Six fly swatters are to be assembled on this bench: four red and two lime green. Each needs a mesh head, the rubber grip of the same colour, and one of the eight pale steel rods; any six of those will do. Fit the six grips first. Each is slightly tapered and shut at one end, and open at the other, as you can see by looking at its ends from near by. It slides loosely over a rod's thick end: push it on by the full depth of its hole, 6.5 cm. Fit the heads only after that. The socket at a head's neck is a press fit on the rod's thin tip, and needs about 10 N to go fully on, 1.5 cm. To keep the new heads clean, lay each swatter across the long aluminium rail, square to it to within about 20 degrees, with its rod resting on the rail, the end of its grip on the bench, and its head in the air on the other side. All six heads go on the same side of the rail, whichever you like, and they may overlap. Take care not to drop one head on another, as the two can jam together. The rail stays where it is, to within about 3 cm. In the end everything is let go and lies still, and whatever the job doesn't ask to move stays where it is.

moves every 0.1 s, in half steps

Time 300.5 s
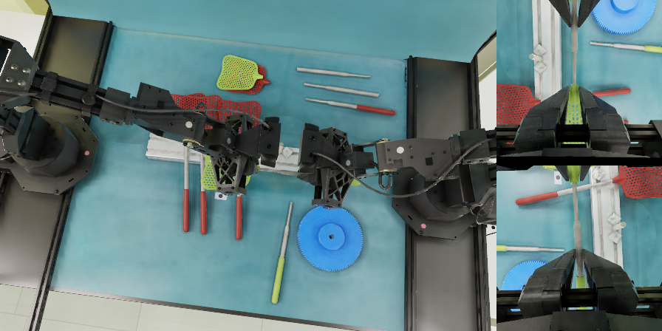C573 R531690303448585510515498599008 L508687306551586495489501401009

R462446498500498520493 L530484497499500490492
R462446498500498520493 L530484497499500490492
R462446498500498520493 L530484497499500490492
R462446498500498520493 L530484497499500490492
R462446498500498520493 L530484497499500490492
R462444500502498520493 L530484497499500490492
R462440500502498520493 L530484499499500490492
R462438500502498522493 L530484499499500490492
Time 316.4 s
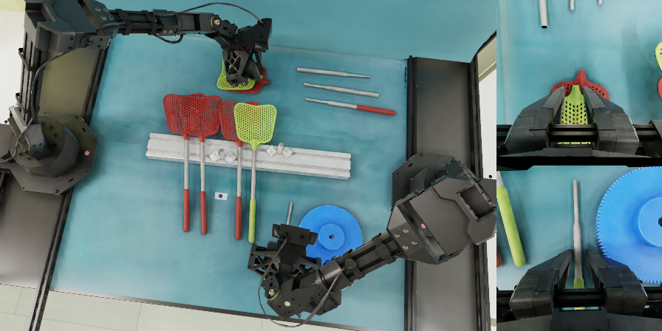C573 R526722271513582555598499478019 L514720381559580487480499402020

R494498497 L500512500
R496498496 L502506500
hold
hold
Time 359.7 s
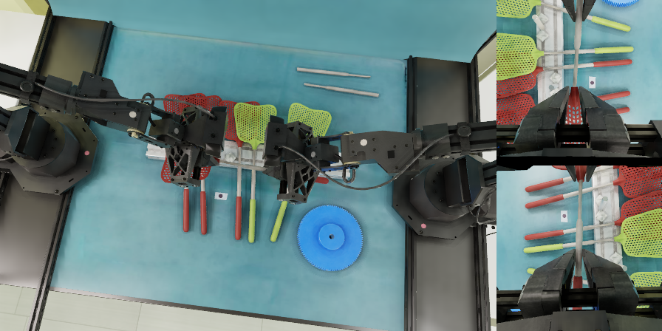C573 R513686305441581508513500599008 L488685310554584494488500401009

R474486505 L524496495
R472482505 L526492495
R470478505 L528488495
R472478505 L526488495
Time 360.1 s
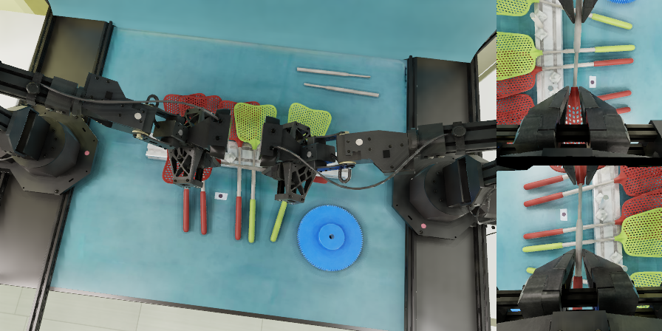C573 R512687305443582508513499599008 L489687310553585494487501401009

R474478503501500508493 L526484495497498494492
R474478503501500508493 L524484495499498494492
R476478503501500508493 L522484496499498494492
R476476503501500508493 L520484496499500494492
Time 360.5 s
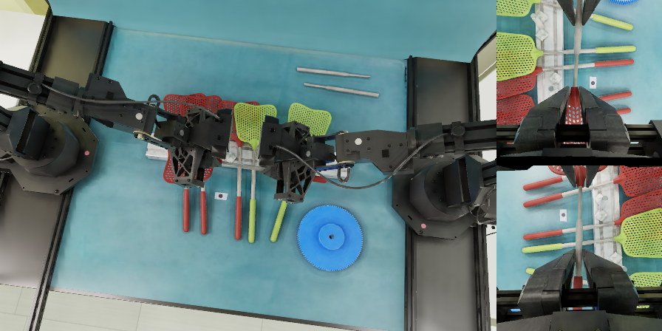C573 R512686305443582508513499599008 L489687310553585494488501401009

R476478503501500506493 L519484494497500494492
R476478503501500508493 L521484494497500494492
R476478503501500508493 L522484496497500494492
R476478503501500508493 L521484494499500494492
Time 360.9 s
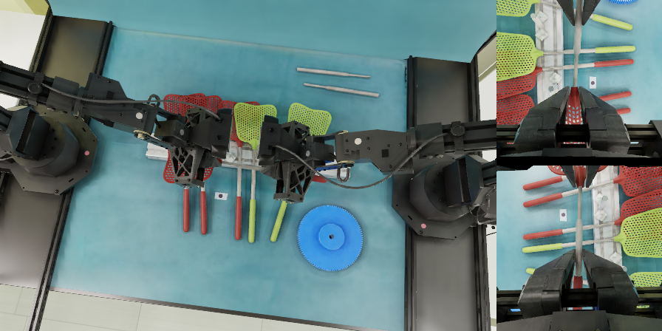C573 R512686305444582508513499599008 L489687310552585494488500401009

R476478503501500508493 L520484496499500494492
R476478503501500508493 L521484494499500494492
R476478503501500508493 L521484494499500494492
R484482500501500508493 L511484495499500494492
R492486499501500508493 L504484496499500494492
R492486499501498508493 L506484495497500494528
R492486499501498508493 L506486495497500494528
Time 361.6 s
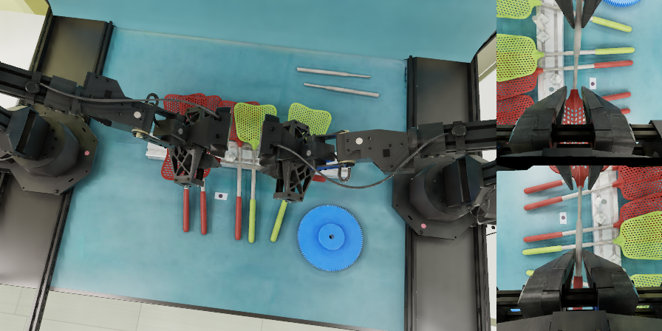C573 R511685305441580508513499599008 L490685310554584494488500401024

R494492499 L506492495500500496520
L502496498
hold
L500498496
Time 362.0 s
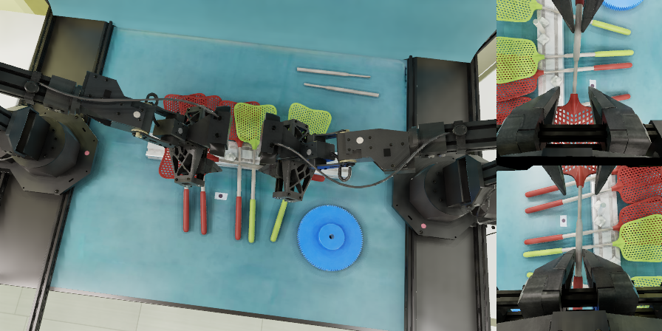C573 R511684306440580508513499599008 L490685310555583494488500401035

L500498496
L490470501500500500527
L478442504500500500527
L475426507500500498514
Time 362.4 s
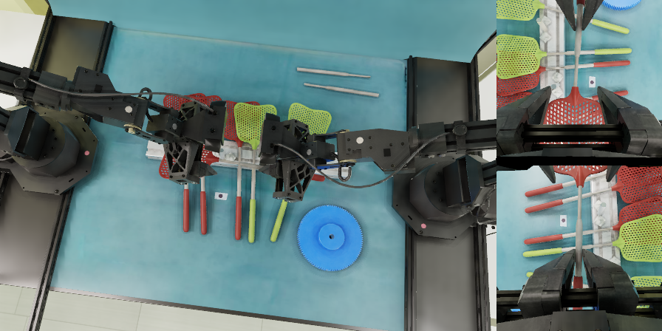C573 R511685306440580508513499599008 L488679310555583494489500401060

R513506494500506500493 L457442513
R528514495498514500493 L440462521
R539522490498516500493 L427478527
R529520491500508500493 L446494522
